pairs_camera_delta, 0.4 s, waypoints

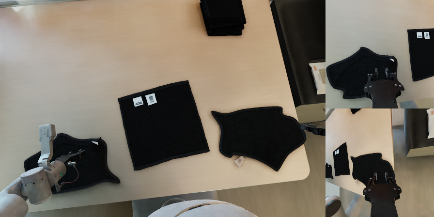R 539 69 948, -46 -19 87, 88 3 48, 32. L -324 168 948, 7 -17 98, 97 -24 -10, 32. Camera 1032, 0 -26 -97

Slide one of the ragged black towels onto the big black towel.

R: position x=+0 y=+0 z=+0 rotation rx=-0.1 ry=+0.0 rz=+0.0 grip=-1 | L: position x=+97 y=-17 z=+16 rotation rx=-3.3 ry=-8.5 rz=+2.6 grip=+1
